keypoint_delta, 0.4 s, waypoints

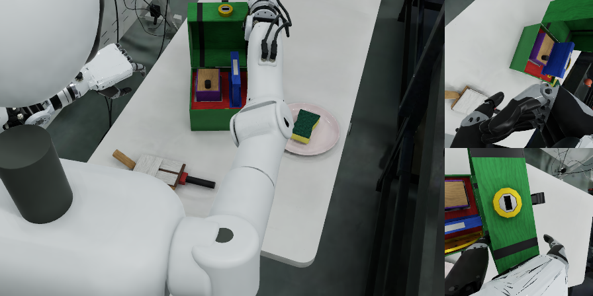R 62 696 1021, -18 85 50, 16 -47 87, 80, tips 10 82 189, 10 185 201, -6 116 148, -24 121 145, -43 126 152. L -199 721 786, 51 79 33, 71 -61 36, 39, tips 36 99 188, 39 168 198, 43 120 148, 60 122 142, 74 130 132. Camera 938, 0 77 63, 100 0 0

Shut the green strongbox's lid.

R497513502501502495501497504t500501500i500499500 L501500500503497502493503498t500500500i500500500
